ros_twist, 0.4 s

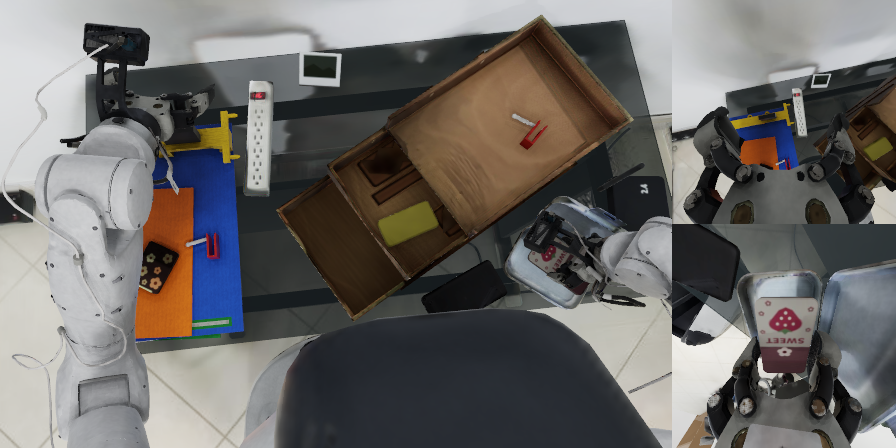R 270 -413 70, 13 14 -98, 75 -66 1, 69. L 556 230 366, 79 -15 -59, -19 -98 0, 120. Camera 185 28 1056, 20 -2 -98, -11 -99 0

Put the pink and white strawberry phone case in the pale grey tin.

right_twist: {linear: {x: -0.003, y: 0.000, z: -0.009}, angular: {x: 0.00, y: 0.01, z: 0.01}}
right_gripper: {position: 0.028}
left_twist: {linear: {x: 0.000, y: 0.000, z: 0.000}, angular: {x: 0.00, y: 0.00, z: 0.00}}
left_gripper: {position: 0.120}
